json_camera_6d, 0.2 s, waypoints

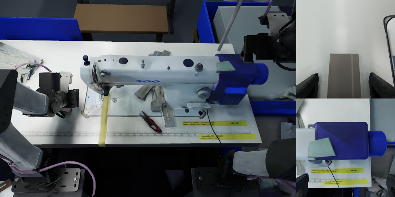R 313 -120 602, -2 6 100, 100 1 2, 90. L -316 -13 863, -2 -16 99, 100 3 3, 58. Camera 758, 4 -52 -85
{"right": {"position": [0.313, -0.120, 0.602], "rotation": [0.008, -0.998, 0.058, 1.000, 0.009, 0.018], "gripper": 0.090}, "left": {"position": [-0.316, -0.013, 0.863], "rotation": [0.031, -0.986, -0.161, 0.999, 0.027, 0.027], "gripper": 0.058}}

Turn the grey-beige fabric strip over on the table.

{"right": {"position": [0.313, -0.120, 0.602], "rotation": [0.008, -0.998, 0.058, 1.000, 0.009, 0.018], "gripper": 0.090}, "left": {"position": [-0.316, -0.017, 0.867], "rotation": [0.034, -0.982, -0.187, 0.999, 0.029, 0.027], "gripper": 0.058}}
